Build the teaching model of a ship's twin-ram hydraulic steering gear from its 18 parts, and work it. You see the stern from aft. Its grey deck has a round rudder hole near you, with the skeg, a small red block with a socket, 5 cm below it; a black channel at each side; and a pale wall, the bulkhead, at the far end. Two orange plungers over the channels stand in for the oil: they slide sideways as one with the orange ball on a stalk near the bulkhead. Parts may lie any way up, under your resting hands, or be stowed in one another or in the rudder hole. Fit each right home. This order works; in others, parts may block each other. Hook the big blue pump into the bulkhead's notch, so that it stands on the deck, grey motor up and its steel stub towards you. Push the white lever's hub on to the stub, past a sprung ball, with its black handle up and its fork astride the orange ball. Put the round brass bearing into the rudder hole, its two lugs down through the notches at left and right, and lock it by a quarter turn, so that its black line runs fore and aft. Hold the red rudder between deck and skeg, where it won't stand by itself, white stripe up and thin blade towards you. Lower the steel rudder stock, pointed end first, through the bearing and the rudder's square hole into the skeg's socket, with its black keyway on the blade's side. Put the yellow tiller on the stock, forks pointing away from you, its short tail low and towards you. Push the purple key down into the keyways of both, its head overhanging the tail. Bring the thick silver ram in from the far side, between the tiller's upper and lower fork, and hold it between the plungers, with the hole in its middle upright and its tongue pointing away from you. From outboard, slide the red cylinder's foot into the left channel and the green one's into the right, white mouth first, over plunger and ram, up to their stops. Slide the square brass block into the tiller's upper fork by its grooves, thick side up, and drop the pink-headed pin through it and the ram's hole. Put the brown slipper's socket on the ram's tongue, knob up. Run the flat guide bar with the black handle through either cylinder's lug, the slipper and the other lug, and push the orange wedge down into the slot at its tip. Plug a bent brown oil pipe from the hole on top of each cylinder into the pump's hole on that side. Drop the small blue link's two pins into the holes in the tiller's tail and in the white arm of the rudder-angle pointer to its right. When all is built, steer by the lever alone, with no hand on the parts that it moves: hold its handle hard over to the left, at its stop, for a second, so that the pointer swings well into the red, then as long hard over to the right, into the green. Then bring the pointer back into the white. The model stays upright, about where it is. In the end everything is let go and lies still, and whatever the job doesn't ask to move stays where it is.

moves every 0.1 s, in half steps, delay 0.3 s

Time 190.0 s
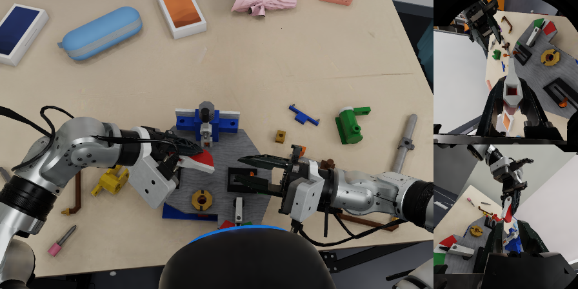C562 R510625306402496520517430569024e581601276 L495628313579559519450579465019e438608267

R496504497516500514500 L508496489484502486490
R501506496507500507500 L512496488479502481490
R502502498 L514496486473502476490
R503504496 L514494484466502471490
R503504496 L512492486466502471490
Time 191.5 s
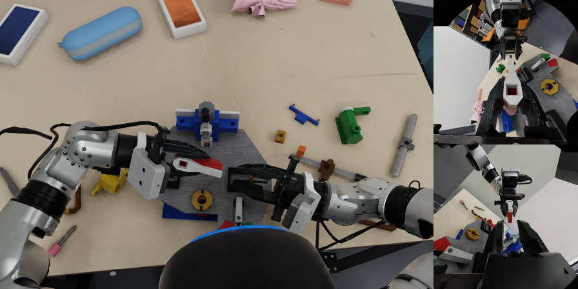C562 R510627305404480519527425560024e580610279 L499627309593536502472574439019e440613268

R486498502
R475494504500498502500
R469492506
R473492506
R479494507
R481494505
R481494505
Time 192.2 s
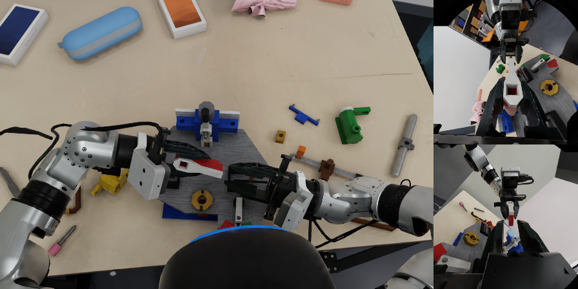C562 R506627305404480518527426561024e578610280 L499627309593536501472574439019e440613268

R481492505
R479492503
R486494502
R492496501502500502477
R496496501502500500477
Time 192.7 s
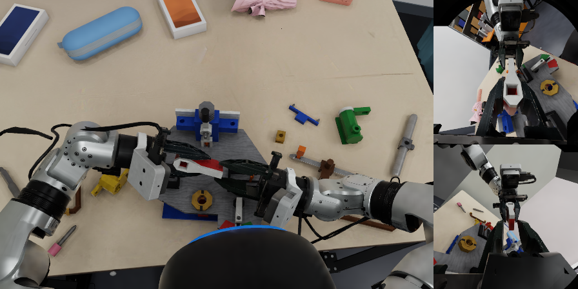C562 R502626306404480519527426561024e577611281 L499627309593536501472574439019e440613268

R496496501502500500489
R496496501502498500492
R496496501502498500492
R496496501502498500492
R496496499
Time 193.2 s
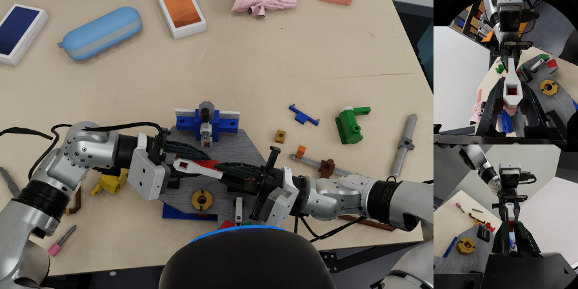C562 R501626306404479519528426561009e576611282 L499627309593536501472574439019e440613268

hold
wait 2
L502500500500502500519
L500500500500500500519
L500500500500500500516
R504500503 L493500503
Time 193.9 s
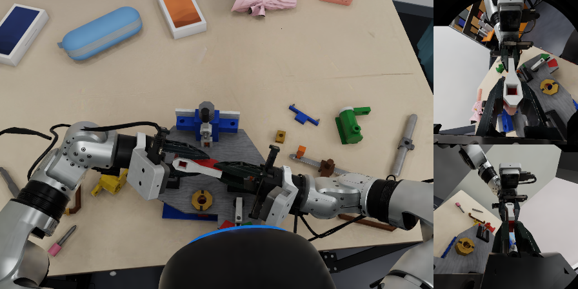C562 R501626306404480518527426561009e576611282 L499627309593536502472574439020e440613268

R504500503 L476492501
R504500501 L453482501
R504500501 L434472499498496502500
L426466495495492503500
L430466492495492503500
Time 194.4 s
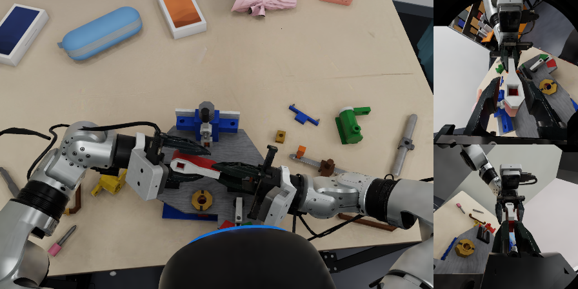C562 R501626306404480517527425561009e576611282 L497626309593536501472574439037e439613268

L438480483487486508500
L439494473478480513500
R505512495492500499492 L451514461467478519500
R510524489484500498492 L468528453463480519500
R513530482478500499492 L488524468472488512500
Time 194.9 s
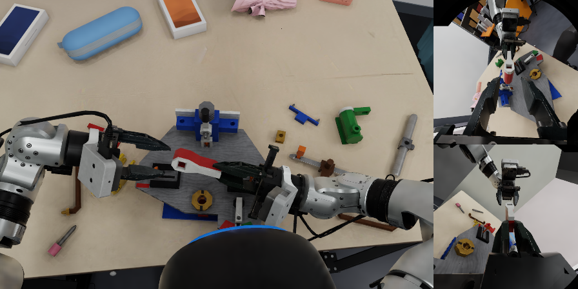C562 R501626306404479518527425561009e576611282 L482621307591541506473569433037e435608262

R511534479474498498492 L496514485485494504500
R509532477474498498492 L500506498
R509532479474498498492
R509532477476498499492 L498504500
R509534477476498499492 L498504500
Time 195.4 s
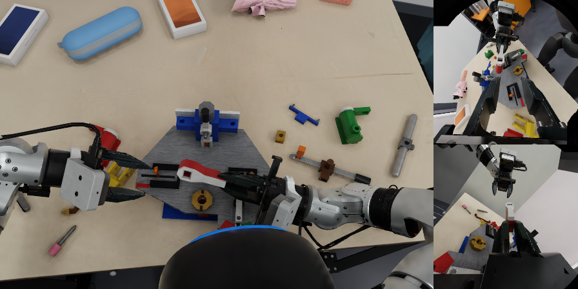C562 R503630303404482520527433569009e577612281 L477624300586551507474554420037e431602253

R510534475476498499492
R510532475474498498492
R508530475476498499492
R506530475476498499492
R505528477478498499492
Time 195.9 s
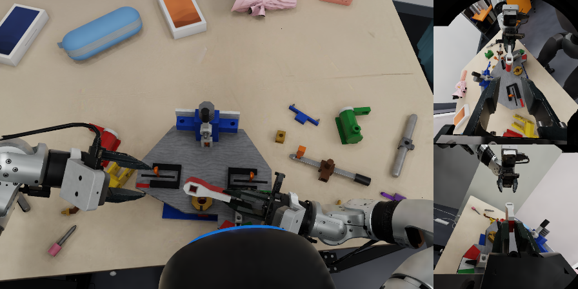C562 R505637298404486522526446580009e578614279 L477624300586551507475553419037e431603253

R503526476480496499492
R501524476482496499492
R502524474482496499492
R502526474482498499492
R500524474480498499492
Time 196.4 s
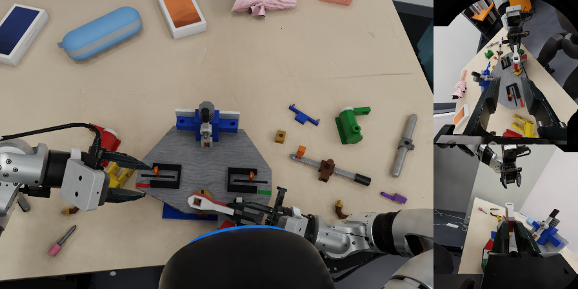C562 R506641294403489523526458587009e579616278 L477624300586550507475553419037e431603253

R498522471480498499492
R498520471480498499492e506514487 Le500490500
R497522467482498499492e506516485 Le500488500
R494518469484498500492
R496516471484498500492
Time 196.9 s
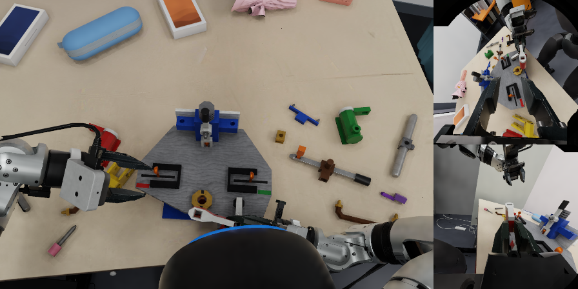C562 R507645290403491524525469592009e579619276 L476624300586551507475553419037e431602253

R498520469484500500492
R504528472482500497492
R506532475482500497492
R509534481484502496492
R510536485484504496492
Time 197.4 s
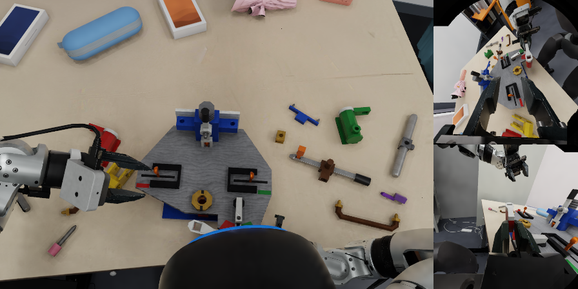C562 R506648286404493526527478594009e580621274 L476624300586551507475553419037e431601253

R510536489486504496492
R507536491486506496492
R505536493488506496492
R505534493488506496492
R505532493488506496492
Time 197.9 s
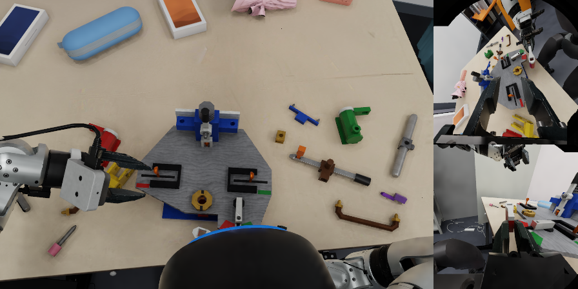C562 R508654284405497531531486594009e579625272 L476624300586551507475553419037e431601253

R505530495490508497492
R505528495490508497492
R505526495490508497492
R504522499492508499492
R504520499492508499492
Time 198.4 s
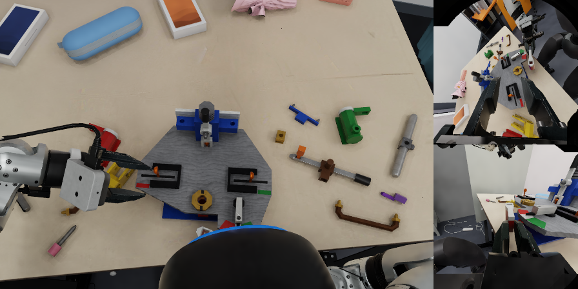C562 R509659285407500537536490593009e578628271 L476624300586551507475553419037e431601253

R508514501492508501492
R510510503492508501492
R509508505494508501492
R509508507494508501492e504506486
R509506507493508503492e504506486
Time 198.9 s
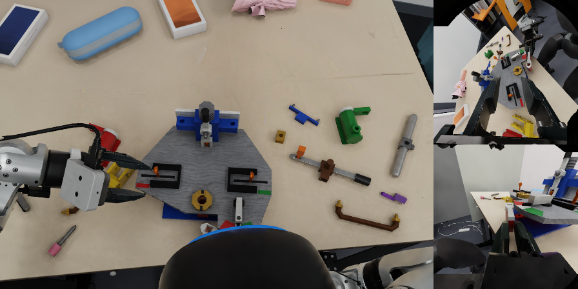C562 R510662287410502544544493589009e578630270 L476624300586551507475553419037e431601253

R509504507495508503492
R507502505496504501492
R508504501496504501492
R508504503496504501492
R508504503495504503492
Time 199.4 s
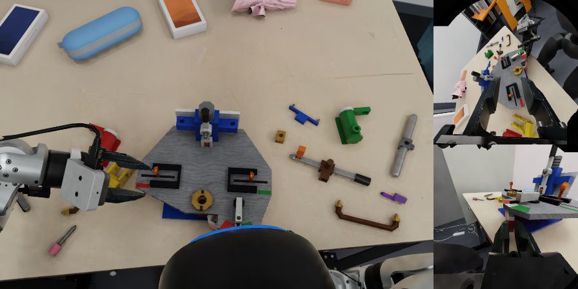C562 R512663291414501551551496586009e578631268 L476624300586551507475553419037e431601253

R504506499
R501506494
R499506490
R500506488
R498506488
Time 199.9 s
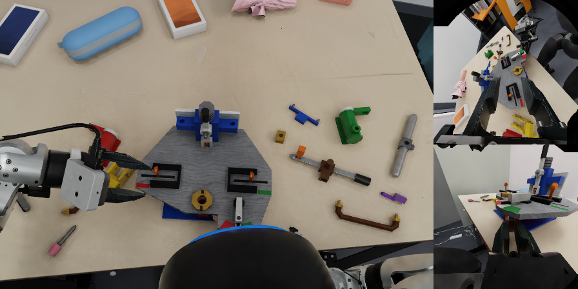C562 R514662293416500554554497584009e578631268 L476624300586551507475553419037e431601253

R498508488
R497506490
R499506492
R501504494
hold
hold
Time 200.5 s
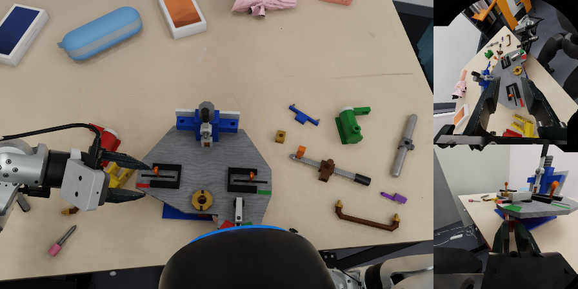C562 R514663292416500554554498584009e578631268 L476624300586551507475553419037e431601253

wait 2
L490506501499484496500
L482512501497470492500
L474518500494460487500
L478520501494460487500
L474522500494458485500
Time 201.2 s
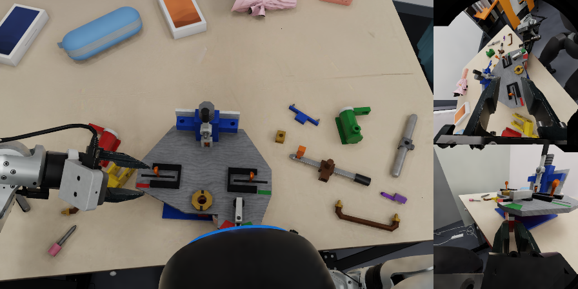C562 R514663292416501554554499584009e578631268 L474625301586549515484553417037e430600251

L474522498496458485500
L470524498496458485500
L468522497496458485500
L466526497494458487500
L464528497494458487500
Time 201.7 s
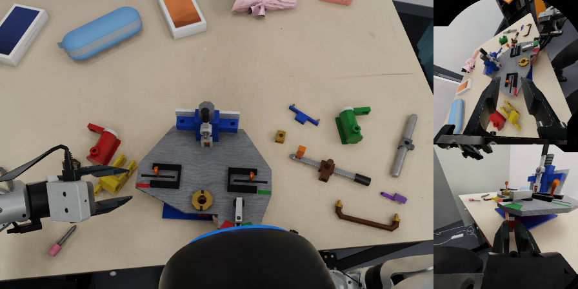C562 R514663292416501554554499584009e578631268 L468629301582542539514550415037e430596242

L462530497494458485500
L458532494492458485500
L456532494492456485500
L454532493492456487500
L454534493492456487500
